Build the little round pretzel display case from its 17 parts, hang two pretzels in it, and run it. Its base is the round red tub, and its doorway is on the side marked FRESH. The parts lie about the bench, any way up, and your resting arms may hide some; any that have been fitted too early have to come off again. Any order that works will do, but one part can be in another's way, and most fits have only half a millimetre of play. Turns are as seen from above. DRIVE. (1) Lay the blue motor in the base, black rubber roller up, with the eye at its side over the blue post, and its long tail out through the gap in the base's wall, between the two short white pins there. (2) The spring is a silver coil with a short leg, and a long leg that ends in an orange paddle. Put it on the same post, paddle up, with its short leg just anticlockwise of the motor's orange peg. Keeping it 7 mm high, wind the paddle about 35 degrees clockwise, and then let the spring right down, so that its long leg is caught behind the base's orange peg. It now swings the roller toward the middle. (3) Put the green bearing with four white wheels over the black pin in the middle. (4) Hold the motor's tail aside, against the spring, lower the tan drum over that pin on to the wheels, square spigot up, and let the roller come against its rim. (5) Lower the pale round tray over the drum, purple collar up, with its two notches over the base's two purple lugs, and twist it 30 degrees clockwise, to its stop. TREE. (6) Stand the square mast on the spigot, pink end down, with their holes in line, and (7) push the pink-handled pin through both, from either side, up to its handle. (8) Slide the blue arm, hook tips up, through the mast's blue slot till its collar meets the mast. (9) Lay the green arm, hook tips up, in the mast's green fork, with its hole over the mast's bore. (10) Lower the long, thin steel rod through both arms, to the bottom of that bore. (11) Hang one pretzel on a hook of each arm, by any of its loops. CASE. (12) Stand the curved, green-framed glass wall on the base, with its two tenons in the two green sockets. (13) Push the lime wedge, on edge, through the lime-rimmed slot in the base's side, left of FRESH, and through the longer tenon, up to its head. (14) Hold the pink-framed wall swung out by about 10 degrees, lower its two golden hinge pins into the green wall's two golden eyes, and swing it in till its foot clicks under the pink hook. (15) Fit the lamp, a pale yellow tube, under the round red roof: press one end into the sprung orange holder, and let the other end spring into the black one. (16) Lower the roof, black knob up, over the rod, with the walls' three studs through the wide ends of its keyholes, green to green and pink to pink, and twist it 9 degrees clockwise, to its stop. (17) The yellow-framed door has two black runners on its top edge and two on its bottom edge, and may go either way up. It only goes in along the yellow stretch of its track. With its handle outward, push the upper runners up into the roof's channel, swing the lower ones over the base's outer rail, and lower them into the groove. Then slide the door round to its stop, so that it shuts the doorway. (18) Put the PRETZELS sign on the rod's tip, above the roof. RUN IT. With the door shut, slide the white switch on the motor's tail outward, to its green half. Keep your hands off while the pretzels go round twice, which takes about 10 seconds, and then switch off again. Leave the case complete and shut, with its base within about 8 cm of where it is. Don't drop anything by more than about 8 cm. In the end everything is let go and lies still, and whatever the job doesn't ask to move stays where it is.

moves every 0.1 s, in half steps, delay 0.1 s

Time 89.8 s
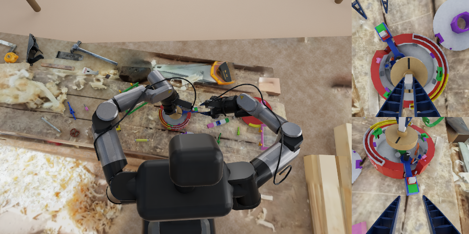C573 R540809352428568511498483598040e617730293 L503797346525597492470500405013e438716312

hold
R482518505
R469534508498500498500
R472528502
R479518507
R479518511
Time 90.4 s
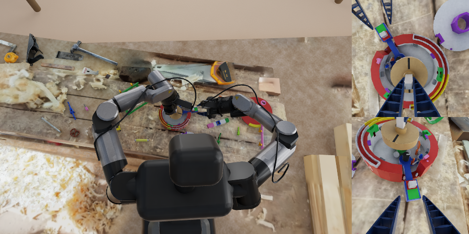C573 R535813353428569510498484599040e613733295 L504798346525596492470500405013e438716312

R484514505
R493506510500492500500
R499502518500484500500
R495498518502490502500
R495496516502492502500
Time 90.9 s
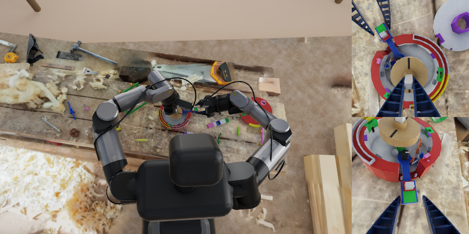C573 R534816355428569506492484598040e609736298 L504798346525596492470500405013e438716312

R497498514500488500500
R497496518500488500500
R495496518502486500500
R495496518500486502500
R495496518500486502500
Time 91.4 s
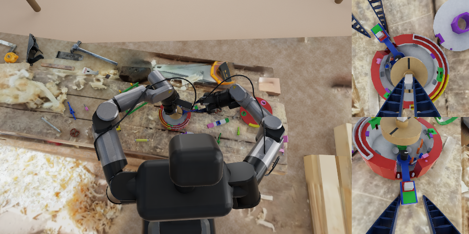C573 R533816358428569497480484597040e602738303 L504798346525596492470500405013e438716312

R495496516502492500500
R495496510
R496496504
R496498502
hold
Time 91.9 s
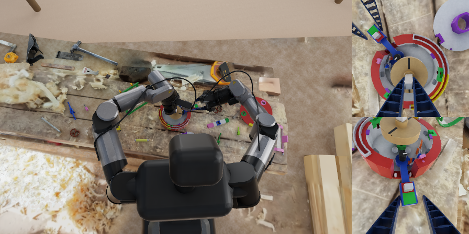C573 R533816360428569494475483595040e596739306 L504798346525596492470500405013e438716312

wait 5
L498502500
L496506502
L494510502
L494512502
L496512500
L498512500
L500512498e508494503
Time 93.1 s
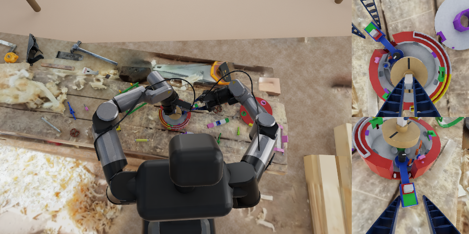C573 R533816360428569494475483595040e596739306 L503800346525596492470500405013e438717312

L500508500e508492503
L498504500
L500506500
L500508500
L500508500
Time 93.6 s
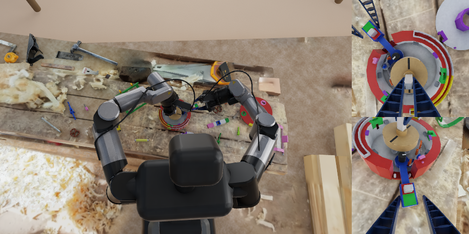C573 R533816360428569494475483595040e596739306 L503802346525596492470500405013e439717312

L500508500
L500506500
L500506500
L500508500
L500510500
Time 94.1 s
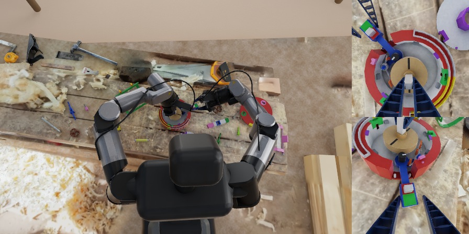C573 R533816360428569494475483595040e596739306 L503804346525596492470500405013e439718312

L500508500
L500508500
L500506500
hold
hold
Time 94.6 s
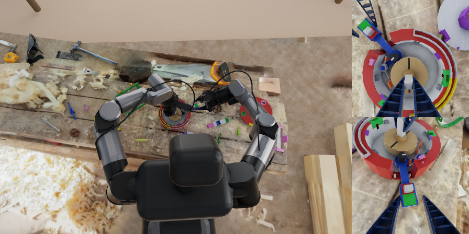C573 R533816360428569494475483595040e596739306 L503805346525596492470500405013e439719312

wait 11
L500504500500500502517
L500504500500500502517
L498502500500500500514
hold
hold
hold
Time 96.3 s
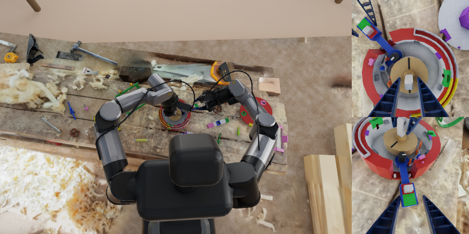C573 R533816360428569494475483595040e596739306 L503806346525597492470500405029e439719312

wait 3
L498488500
L494476502
L496476504
L496474504
L494472502
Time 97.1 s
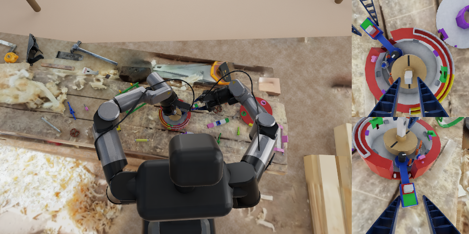C573 R533816360428569494475483595040e596739306 L502802346525597492470500405029e438717312

L494468506
L494468504
L496474504
L500484502500500500505
L500492502500500500505
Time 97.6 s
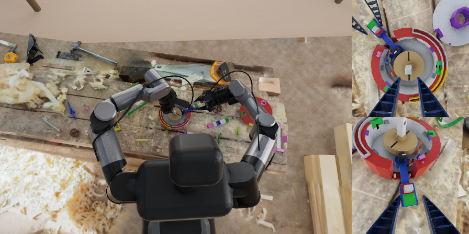C573 R533816360428569494475483595040e596739306 L500796347525597492470500405030e437713311

L500496502
Le504488500
Le504488500
hold
hold
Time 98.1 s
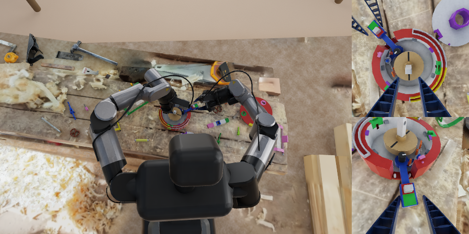C573 R533816360428569494475483595040e596739306 L500795347525597492470500405033e437712311

hold
hold
L484502505e492496497
L438508520506502502500e463492487
L375514533512504505500e430488473
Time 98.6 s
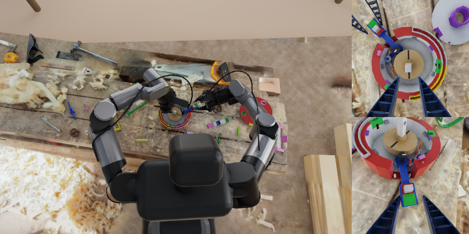C573 R533816360428569494475483595040e596739306 L498795348525597493469501405033e434711310

L325520532514504507500e403484455
L296524519514504507500e394482438
L290522499511504509500e397480428
L307518478509502511500e411480425
L348514471505502508500e434482435
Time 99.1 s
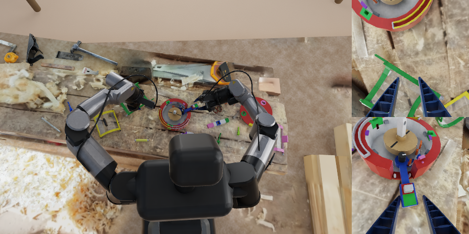C573 R533816360428569494475483595040e596739306 L452799353519598504464510407033e413707298

L406510475502502504500e463490459
L465504487e485496483
L496502496
hold
hold
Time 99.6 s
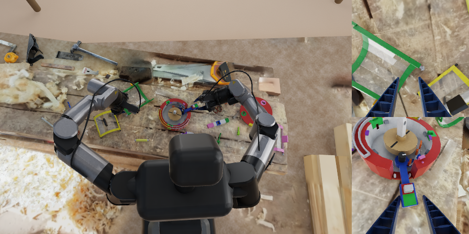C573 R533816360428569494475483595040e596739306 L435801350516599505462511408033e404705289

hold
L488506503504504504500e496500496
L445514512511512513500e489502487
L390524518518522523500e478502472
L347530515522530532500e471502462
L325526505521538540500e467502456
L322518495517542543500e469500454
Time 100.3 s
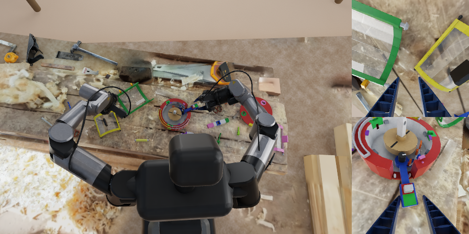C573 R533816360428569494475483595040e596739306 L411805354499598519442515420033e400705284

L343512485509540541500e475500456
L375506481504532532500e481500465
L423502484503520520500e488498477
L469500492501506508500e495498490
L496502496
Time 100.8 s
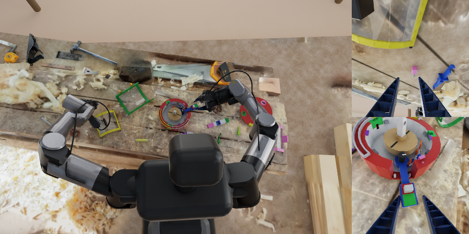C573 R533816360428569494475483595040e596739306 L381807352479593529420501440033e395705276

L502500500
hold
hold
R501500492500508500500
R499500486500518500500
R514496479500512500500
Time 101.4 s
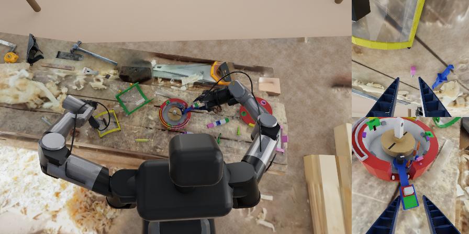C573 R532815360427569498480482596040e599738305 L381807351479593529420500440033e395705275

R524492478
R541474487
R549458491
R532470468496502504526
R508488438493504508526
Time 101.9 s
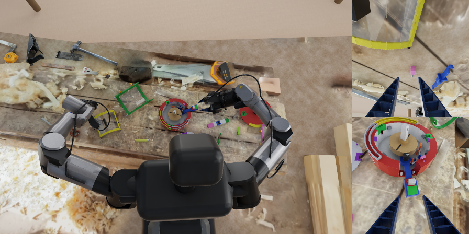C573 R539809356427568500483482597046e609734299 L381807351479593529420500440033e395705275

R498502438491504507515
R496506440491504507500
R491506433493506508500
R491508423491506507500
R490506423491504507500
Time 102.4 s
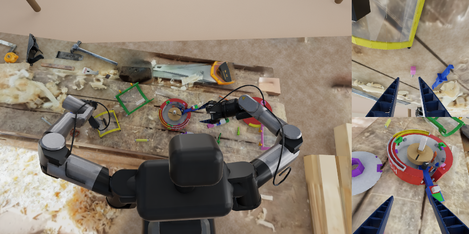C573 R537809341422563499488487598066e618732290 L381807351479593529420500440033e395705275

R490506423491504509500
R490508423491504509500
R491510423489506507500
R489508425489504507500
R491506429491504507500
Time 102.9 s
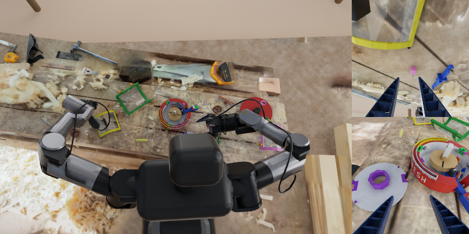C573 R534810323418557498493493600066e624731280 L381807351479593529420500440033e395705275

R495504456496504506500
R497504462496502504500
R496504466496502504500
R497504464494502504500
R498504470
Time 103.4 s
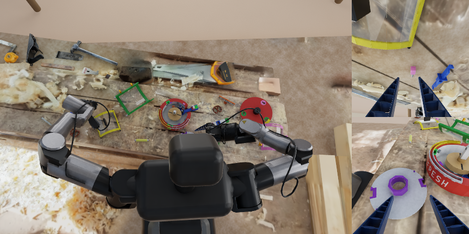C573 R532810311415553498495497600066e627732275 L381807351479593529420500440033e395705275

R498502476498502502500
R497502480
R499502484496500502500
R501502486
R501504486498502502500
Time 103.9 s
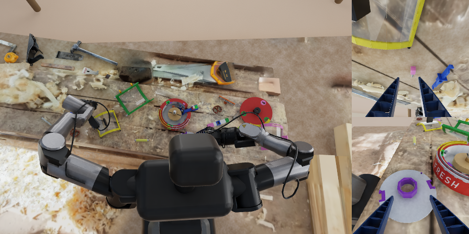C573 R531810307414551498496499600066e628732272 L381807351479593529420500440033e395705275

R499504484
R499502486
R500502494
R502502498
R504502498
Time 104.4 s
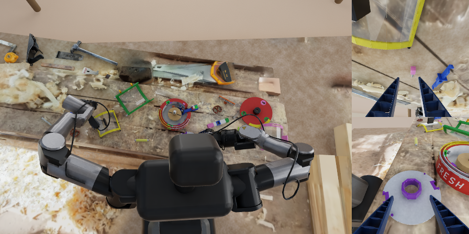C573 R530811304413550498497499600066e628733272 L381807351479593529420500440033e395705275

R504502498
R502502498
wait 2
R482514501e491516509
R440538500e474544532
R426540499e465550540
R454518497e478528523
R488504501
hold
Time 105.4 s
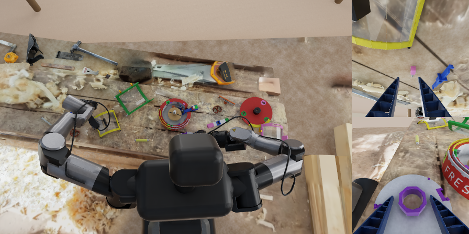C573 R520817304414550498497500600066e624739276 L381807351479593529420500440033e395705275

hold
hold
R498498502500500500460
R500500500500500500460
R500500500500500500460
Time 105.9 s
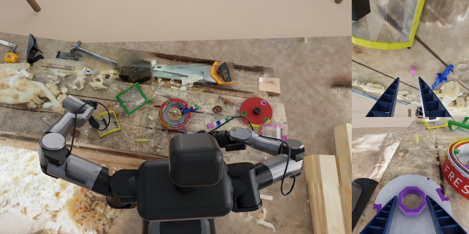C573 R520817304414550498497500600049e624739276 L381807351479593529420500440033e395705275

R500500500500500500460
R500500500500500500460
R500500500500500500460
R500482500
R500464500
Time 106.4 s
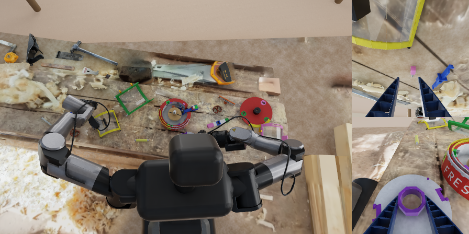C573 R520816304414550498497500600045e624739276 L381807351479593529420500440033e395705275

R500454500
R500454500
R500472500
R500490500
hold
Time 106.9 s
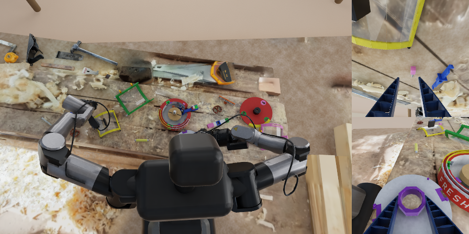C573 R520808304414550498497500600045e626732277 L381807351479593529420500440033e395705275

hold
R491458519
R481418541500498500490
R474422558504496502490
R474448560504494500490
R473460562
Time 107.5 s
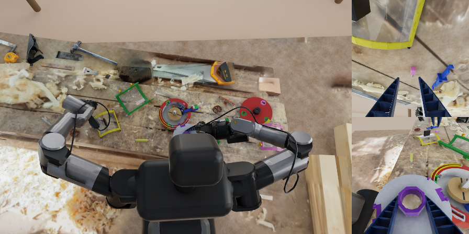C573 R517796312414550496496501600045e625726283 L381807351479593529420500440033e395705275

R481472543
R479484545
R474490556500498500490
R469484570
R478486549
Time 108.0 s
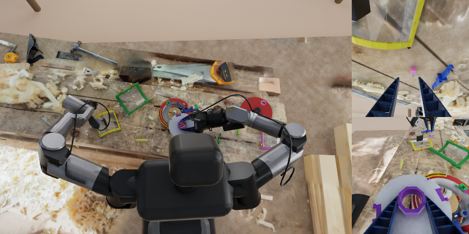C573 R511791325414551495494500600045e618726291 L381807351479593529420500440033e395705275

R476494548500498502490
R474502558
R467500572502498502490
R476498548
R481512537
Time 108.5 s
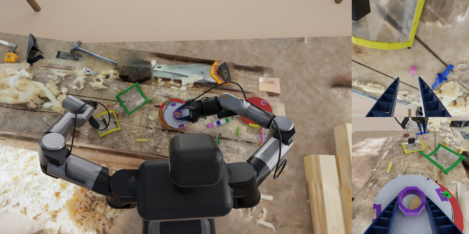C573 R505790339414550494493500600045e609731300 L381807351479593529420500440033e395705275

R486526533500498500490
R484528531
R486516523
R493516512
R498518504
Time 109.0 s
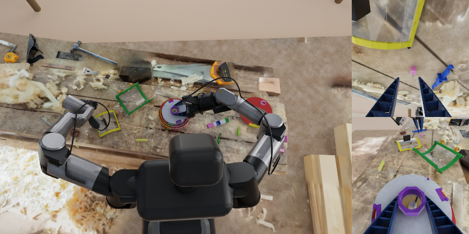C573 R502796345414550493492500600045e602735304 L381807351479593529420500440033e395705275

R500520500
R498516500
R498512500
R498512500
R500512500
